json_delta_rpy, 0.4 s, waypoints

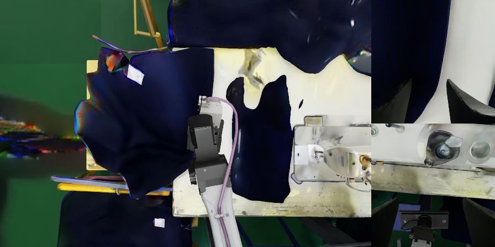R 274 -272 297, 44 2 -90, 0 -100 -2, 87. L 446 265 45, 42 -7 -90, -17 -99 -1, 46. Camera 485 308 803, 0 1 -100, -9 -100 -1

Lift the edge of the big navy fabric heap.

{"left": {"position": {"x": 3.2, "y": -5.1, "z": -18.8}, "rotation": {"roll": -0.5, "pitch": -1.0, "yaw": -1.6}, "grip": 0.52}}
